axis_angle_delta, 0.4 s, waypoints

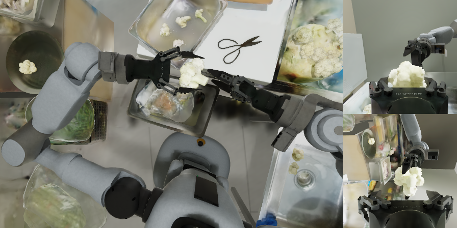R 399 104 451, 15 97 -18, 1 18 98, 101. L 397 126 453, 26 -96 -11, -97 -25 -6, 78. Camera 285 103 1019, -2 11 -99, 33 -94 -11

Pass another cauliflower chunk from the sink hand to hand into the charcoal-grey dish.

right position: -1.3 -11.9 -9.4; rotation: -0.95 -0.01 -0.30 17.7; gripper: 10.2
left position: -2.0 13.5 -8.3; rotation: 0.18 0.09 0.98 23.7; gripper: 6.8
